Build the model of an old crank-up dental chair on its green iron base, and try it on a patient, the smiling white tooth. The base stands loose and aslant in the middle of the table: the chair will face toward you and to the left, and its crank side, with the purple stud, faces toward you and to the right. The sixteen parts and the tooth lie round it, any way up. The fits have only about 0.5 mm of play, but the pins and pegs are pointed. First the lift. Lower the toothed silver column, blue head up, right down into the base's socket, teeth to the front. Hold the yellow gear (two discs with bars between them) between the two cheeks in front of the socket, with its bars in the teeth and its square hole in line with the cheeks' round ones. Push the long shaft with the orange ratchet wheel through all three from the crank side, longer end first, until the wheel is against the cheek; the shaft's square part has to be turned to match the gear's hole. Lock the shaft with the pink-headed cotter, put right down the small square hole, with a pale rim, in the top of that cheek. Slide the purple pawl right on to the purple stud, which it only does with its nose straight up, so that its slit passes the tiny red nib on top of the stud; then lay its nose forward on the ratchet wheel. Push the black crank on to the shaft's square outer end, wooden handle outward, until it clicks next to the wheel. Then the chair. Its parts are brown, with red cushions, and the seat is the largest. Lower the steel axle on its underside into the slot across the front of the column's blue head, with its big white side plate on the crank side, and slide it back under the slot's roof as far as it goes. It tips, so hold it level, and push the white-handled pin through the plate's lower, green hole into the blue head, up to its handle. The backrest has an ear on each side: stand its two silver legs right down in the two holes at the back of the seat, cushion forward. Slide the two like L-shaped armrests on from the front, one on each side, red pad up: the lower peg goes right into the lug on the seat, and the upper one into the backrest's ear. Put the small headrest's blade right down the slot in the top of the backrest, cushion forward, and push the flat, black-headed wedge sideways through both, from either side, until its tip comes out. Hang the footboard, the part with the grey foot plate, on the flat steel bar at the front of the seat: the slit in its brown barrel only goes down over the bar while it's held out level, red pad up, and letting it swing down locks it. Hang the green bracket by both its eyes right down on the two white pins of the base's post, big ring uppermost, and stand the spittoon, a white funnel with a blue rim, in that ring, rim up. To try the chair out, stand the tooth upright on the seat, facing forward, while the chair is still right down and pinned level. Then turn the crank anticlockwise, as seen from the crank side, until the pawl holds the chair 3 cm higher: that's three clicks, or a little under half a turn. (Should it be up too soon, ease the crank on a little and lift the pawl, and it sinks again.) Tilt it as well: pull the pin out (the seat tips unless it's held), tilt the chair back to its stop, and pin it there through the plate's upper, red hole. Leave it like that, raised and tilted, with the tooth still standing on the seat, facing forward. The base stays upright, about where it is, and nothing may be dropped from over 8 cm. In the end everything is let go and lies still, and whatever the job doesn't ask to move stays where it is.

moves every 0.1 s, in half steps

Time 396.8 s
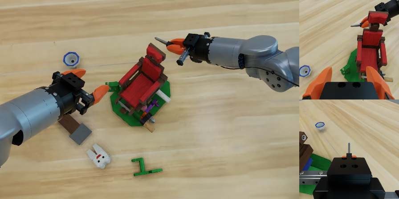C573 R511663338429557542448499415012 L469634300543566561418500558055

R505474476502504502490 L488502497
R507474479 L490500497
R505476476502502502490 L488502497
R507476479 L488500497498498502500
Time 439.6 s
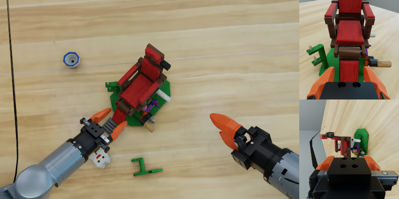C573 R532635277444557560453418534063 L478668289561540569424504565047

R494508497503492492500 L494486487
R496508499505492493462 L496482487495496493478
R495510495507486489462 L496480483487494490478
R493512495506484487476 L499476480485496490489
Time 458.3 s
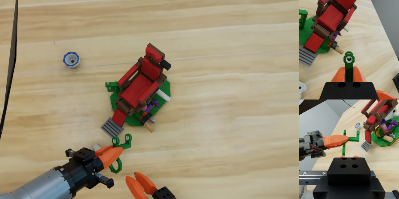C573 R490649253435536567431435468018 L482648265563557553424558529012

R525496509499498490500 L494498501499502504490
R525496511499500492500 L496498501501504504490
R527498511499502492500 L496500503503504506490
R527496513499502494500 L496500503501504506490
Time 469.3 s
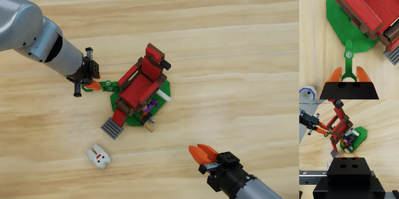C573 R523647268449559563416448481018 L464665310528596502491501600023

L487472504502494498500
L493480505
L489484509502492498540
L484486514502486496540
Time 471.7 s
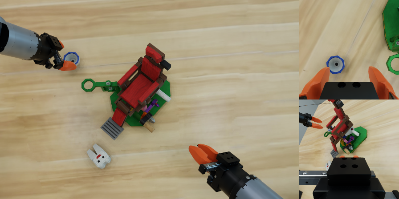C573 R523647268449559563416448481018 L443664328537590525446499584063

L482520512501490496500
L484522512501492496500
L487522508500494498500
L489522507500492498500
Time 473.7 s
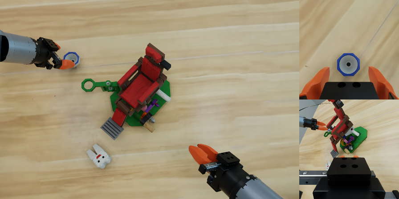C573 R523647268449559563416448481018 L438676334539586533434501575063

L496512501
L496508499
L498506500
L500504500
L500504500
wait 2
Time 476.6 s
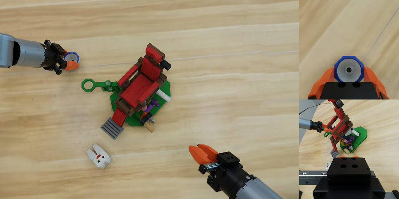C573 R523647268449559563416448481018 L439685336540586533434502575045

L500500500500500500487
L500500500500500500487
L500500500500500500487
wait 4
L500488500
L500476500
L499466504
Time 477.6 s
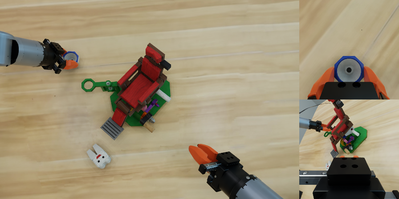C573 R523647268449559563416448481018 L439683336540586532434502575046

L500478502
L502480498502504500490
L505474495500508502490
L507466495500508500490
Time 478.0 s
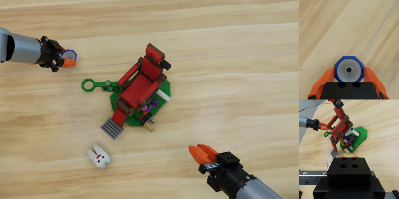C573 R523647268449559563416448481018 L440678335540586530437502577046

L507468495500508500490
L507470495500508500490
L506472497502506500490
L507474493502508500490
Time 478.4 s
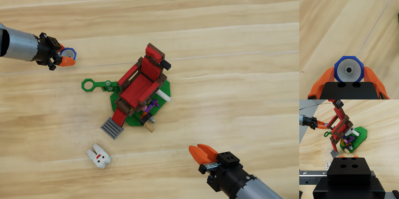C573 R523647268449559563416448481018 L441673333542587528441503581046

L512474487500510500490
L512474485500510500490
L512474485502512500490
L512474485502510500490
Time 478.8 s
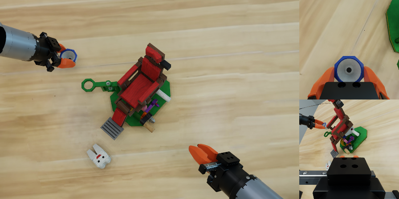C573 R523647268449559563416448481018 L443669330543587524447503585046

L514474486502510500490
L514474486502512500490
L509482493500506500490
L509484491500506500490
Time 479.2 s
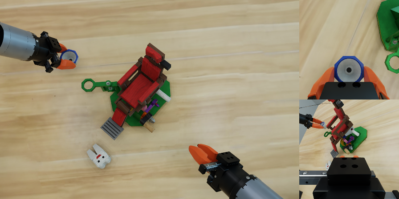C573 R523647268449559563416448481018 L445665327544587521453503588046

L512482485502510500490
L514478484502512500490
L514478482502510498490
L514478482502510498490
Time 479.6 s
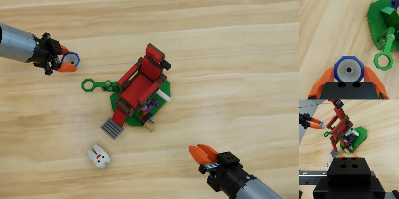C573 R523647268449559563416448481018 L447662323546587518459502591046

L515480480500512500490
L514480486500510500490
L514484484502510500490
L517484480502512500490
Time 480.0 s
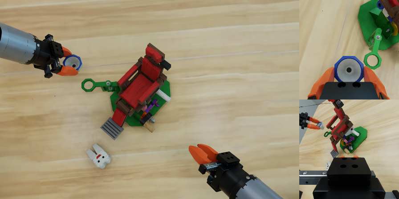C573 R523647268449559563416448481018 L450659320547587515467502594046

L517486478500514498490
L516486484502512498490
L512488483502510500490
L512488483502510500490
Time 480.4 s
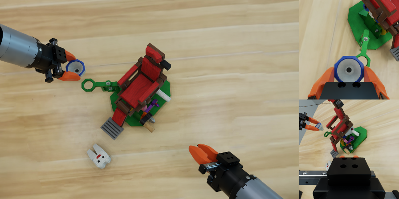C573 R523647268449559563416448481018 L452657316549587511475502597046

L511488489502508498490
L511492489500508498490
L509496489500510500490
L509498489502510500490
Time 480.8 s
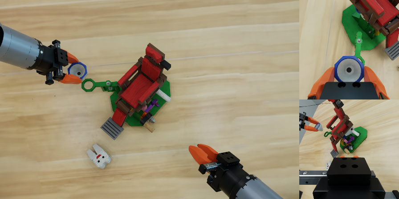C573 R523647268449559563416448481018 L454656314550586508481501598046

L511500489500508498490
L509500491500506498490
L507500491500506500490
L507500491500506500490
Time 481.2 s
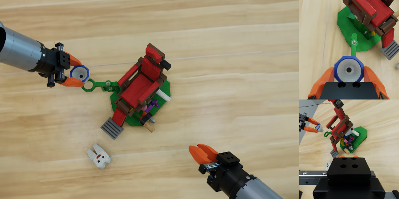C573 R523647268449559563416448481018 L456656312550586506486502599046

L507500493500506498490
L507502495
L504508497500504500490
L504508497
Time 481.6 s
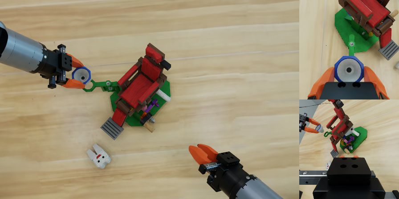C573 R523647268449559563416448481018 L457656311551586505489501599046

L504510497500504500490
L507508495
L506508497500504500490
L506508497
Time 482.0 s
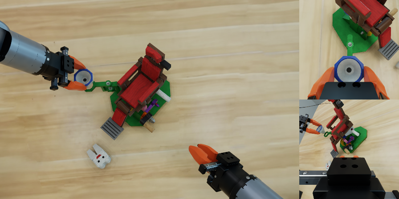C573 R523647268449559563416448481018 L458658310551586504491501600046

L504506497
L502504498
hold
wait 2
L502502500500504498490
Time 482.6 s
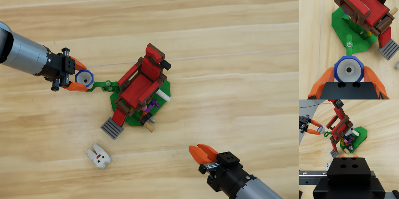C573 R523647268449559563416448481018 L458659310552586503492501600046

L502504500501506496490
L498508500
L498510500
L500510500
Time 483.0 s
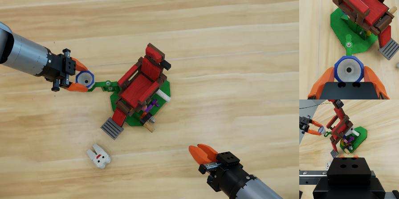C573 R523647268449559563416448481018 L458660310553585502494501600046

L500506500
L500506498
L500508498
L500510500
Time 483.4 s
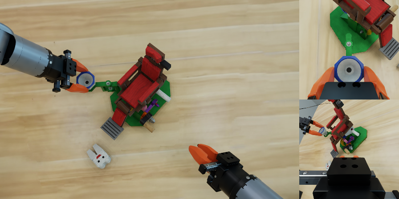C573 R523647268449559563416448481018 L458662310553585502494501600046

L500506500
L500508498
L500510498
L500510498
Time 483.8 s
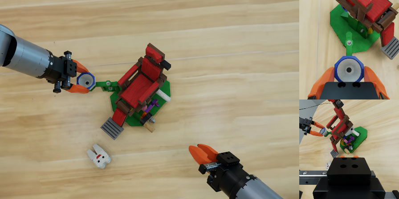C573 R523647268449559563416448481018 L458663310553585502494501600046

L502510498
L502508498
L500504498
hold
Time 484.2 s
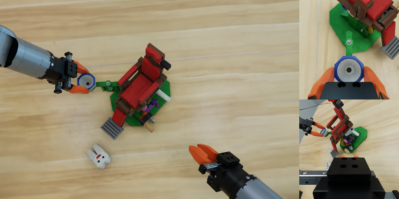C573 R523647268449559563416448481018 L458664310553585502494501600046

hold
hold
L500500498500500500514
L500500500500500500513
R496506501500498498500 L494490499500500500509
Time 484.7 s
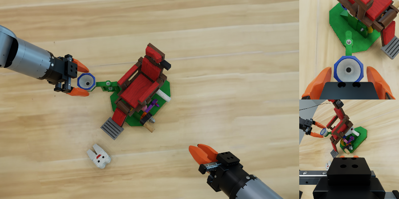C573 R523647268449559563417448481018 L458664310553585502494501600057

R491510505502496496500 L488478500
R493512507503494494500 L486472502
R491516507505490491510 L486472500504500502500
R489518509507486489510 L486472496505500505500
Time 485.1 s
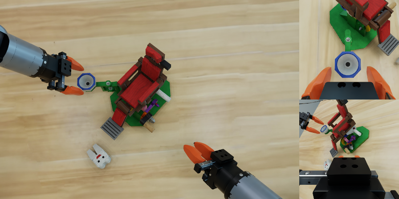C573 R521649269448559561416453473025 L455660309551586502494501600057

R491518507505488491505 L489476495505500505500
R491520511505490491500 L495486489507502509500
R485522510505488489500 L502494484510504513500
R486524512506488487500 L506494481510504513500
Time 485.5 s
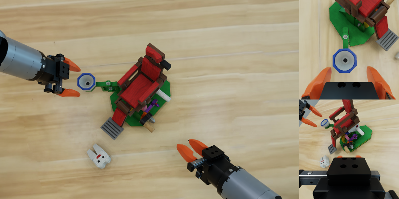C573 R518653271447561559415462463028 L454658307545589507496495600057

R489520511505488491500 L504494484509504511500
R489520511507490493500 L506498481508504513500
R487524510507488489500 L507502475510506515500
R485526508505488489500 L510500471510508513500
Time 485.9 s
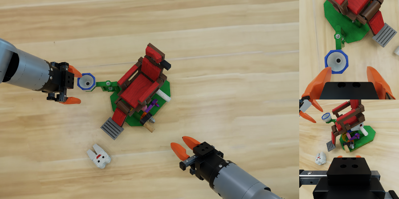C573 R515657273445562557417470453028 L455658303536593511501488599057

R486522512505490491500 L509500473510506513500
R489522511507488491500 L509502475508506513500
R489522511507488491500 L509504473508508513500
R489522509505490491500 L509504473508508513500
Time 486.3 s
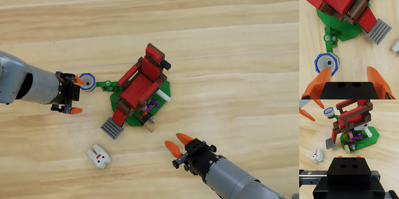C573 R512661275444562555420478444028 L456659298526595516507482598057

R489522509505490491500 L510504471507506511500
R489516509505492493500 L509502477507506509500
R491516509505492495500 L509504477507506509500
R489514509505490495500 L509506475507508511500
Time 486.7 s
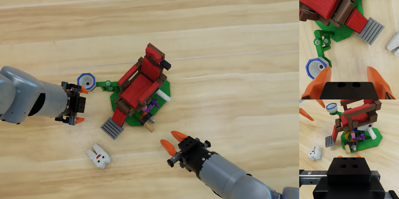C573 R509664276443563553423484438028 L458660293520596519513478597057

R493518509505490491500 L509506473506510513500
R489518509507488491500 L509504475506508513500
R489514507505490495500 L509504477505506509500
R493514507505492495500 L509506477505508509500
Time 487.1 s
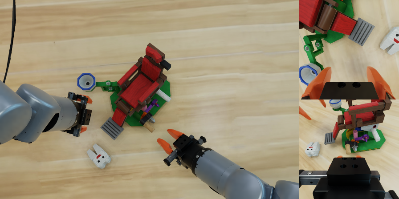C573 R507667278443563552428491431028 L460662288513597522521476595057

R493512507505492493500 L509506475506510513500
R493514505505492493500 L511508473506510513500
R491510507505492495500 L509508473505510511500
R495510505502494496500 L507506479503508508500
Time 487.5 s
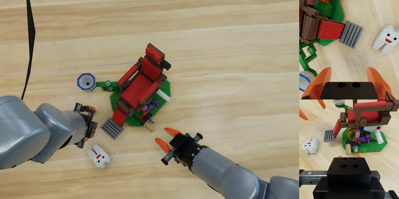C573 R506669279442564550432496427028 L461664283506597525529475592057

R495508505502494496500 L509506479505508511500
R493510505502494496500 L507508475504510513500
R493508507502496498500 L509512473502510514500
R493508507502496498500 L507512475504510515500
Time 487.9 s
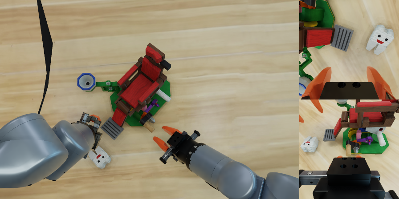C573 R504671280442564549435499424028 L463665278498596528538475589057

R496506503 L508508483503508508500
R498504502 L506508481503508508500
L507510479504510515500
L509514473502512516500
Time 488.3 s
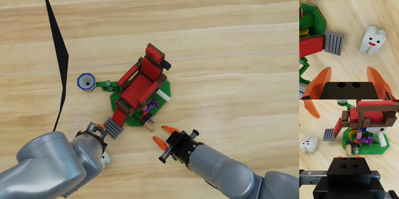C573 R504671280442565549435500424028 L464667274492595530546477586057

L511512475502512514500
L506506487501506508500
L506506487501506508500
L506510481502510514500
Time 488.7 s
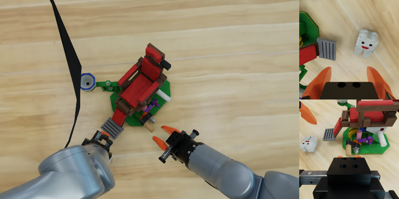C573 R504671280442565549435500424028 L465669270485594532553480582057

L511514477504512517500
L511512479502510514500
L508510481500510512500
L506510485502508512500
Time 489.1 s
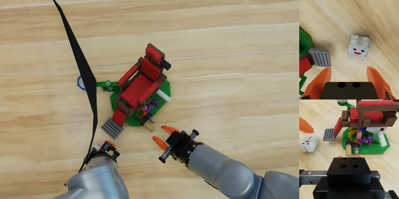C573 R504671280442565549435500424028 L467672266478591534561485578057

L506510487502508514500
L506510487500508512500
L505510489501506510500
L505506493501504506500
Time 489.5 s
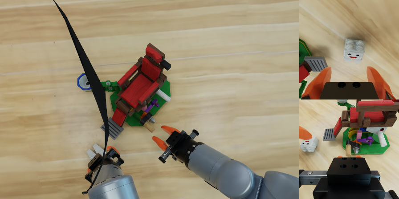C573 R504671280442565549435500424028 L468674264472589536566490575057

L505506493501504506500
L503506494503504508500
L503506494501504510500
L503506494501502508500
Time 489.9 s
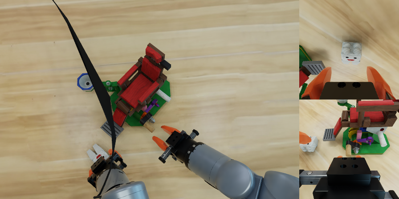C573 R504671280442565549435500424028 L468675262468587537568494573057

L503506494501502506500
L503506494501504508500
L502504496501504506500
L502506496501502504500
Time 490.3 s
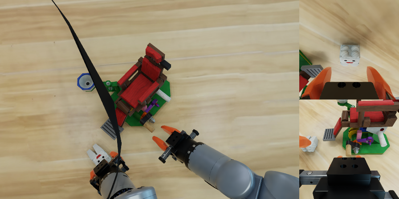C573 R504671280442565549435500424028 L468676261464585539570497571057

L500508498501502504500
L500508498501502504500
L500508498501502504500
L500508498499500504500
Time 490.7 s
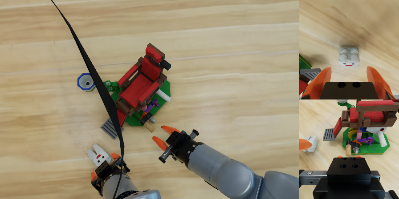C573 R504671280442565549435500424028 L468678261462584539571499571057

L498508500499500504500
L500506500
hold
hold
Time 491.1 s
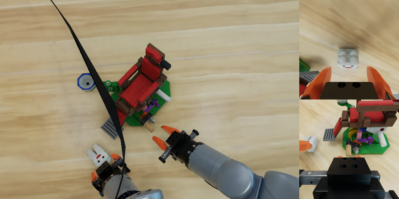C573 R504671280442565549435500424028 L468679261461583539571500571057

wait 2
L499506504
L497510506
L495510505
L495510505
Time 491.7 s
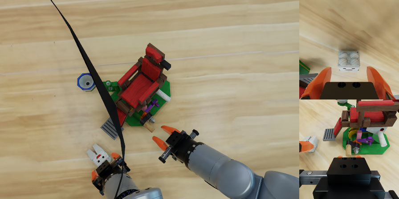C573 R504671280442565549435500424028 L468681261461583539571500570057

L497508506
L498506504
L496508503
L496508503
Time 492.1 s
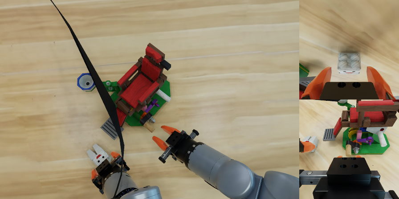C573 R504671280442565549435500424028 L468682262461583539571500570057

L496508503
L498508504
L498506504
L496506503
